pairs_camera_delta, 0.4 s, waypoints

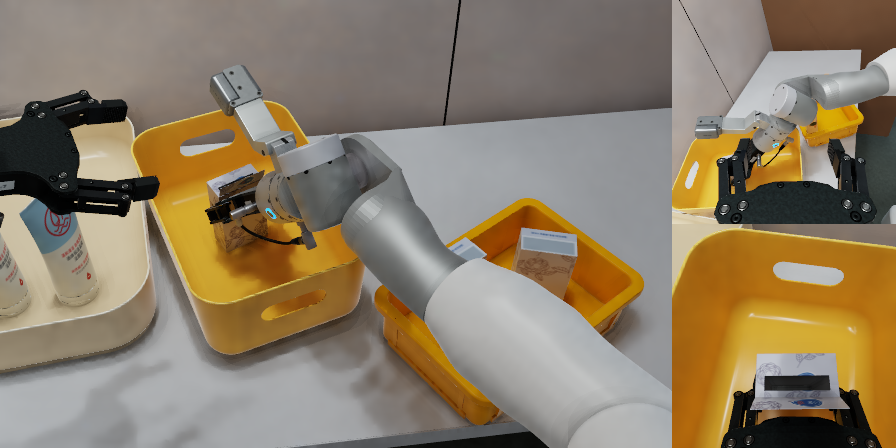R -117 -26 986, -40 4 91, 83 -40 38, 54. L -159 -58 622, 84 -15 52, 42 78 -47, 72. Camera 760, 1 -70 -72

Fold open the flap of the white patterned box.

R: position x=+0 y=+2 z=+1 rotation rx=-0.6 ry=+0.0 rz=+0.0 grip=+18 | L: position x=+0 y=+0 z=+0 rotation rx=-0.1 ry=+0.0 rz=+0.0 grip=+1
